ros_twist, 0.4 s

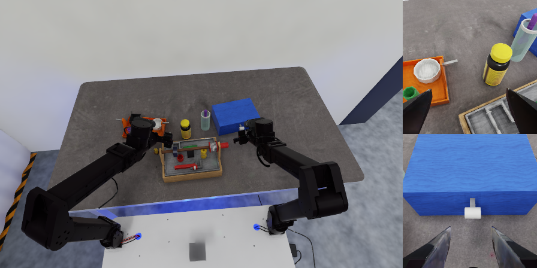R 384 -252 97, 76 15 -63, 17 -98 -3, 43. L 366 120 166, 74 -31 -59, -36 -93 4, 79. Camera -127 -16 881, 55 -4 -83, -8 -100 -1

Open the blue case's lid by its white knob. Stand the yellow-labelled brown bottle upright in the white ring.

right_twist: {linear: {x: 0.000, y: 0.001, z: -0.003}, angular: {x: -0.02, y: 0.00, z: 0.01}}
right_gripper: {position: 0.042}
left_twist: {linear: {x: 0.050, y: -0.084, z: -0.045}, angular: {x: 0.15, y: 0.20, z: -0.16}}
left_gripper: {position: 0.078}
